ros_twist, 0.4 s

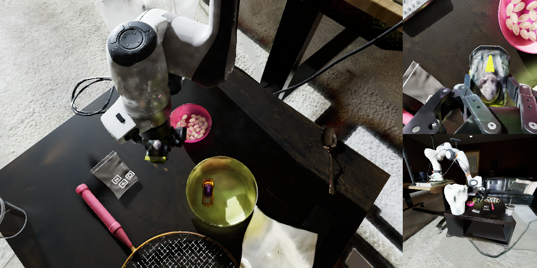R 629 21 73, 3 -4 -100, -70 71 -5, 53. Camera 731 295 682, -30 -33 -89, -74 67 0

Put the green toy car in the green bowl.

twist: {linear: {x: -0.035, y: 0.116, z: 0.000}, angular: {x: -0.01, y: -0.01, z: 0.02}}
gripper: {position: 0.013}
